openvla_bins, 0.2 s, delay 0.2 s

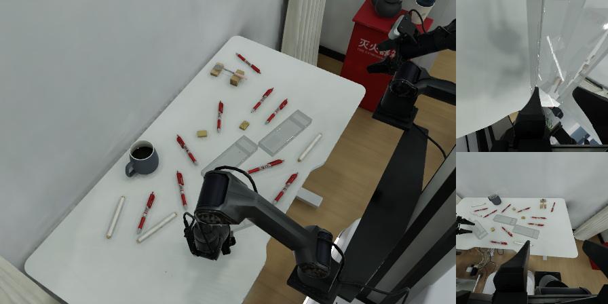R 427 -271 1267, -68 12 72, 45 -71 54, 100. L -10 204 1294, 19 -13 97, -28 -96 -8, 66. Camera 1232, 0 -58 -82

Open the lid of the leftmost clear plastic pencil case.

128 128 128 128 128 128 255 129 130 126 143 124 131 154
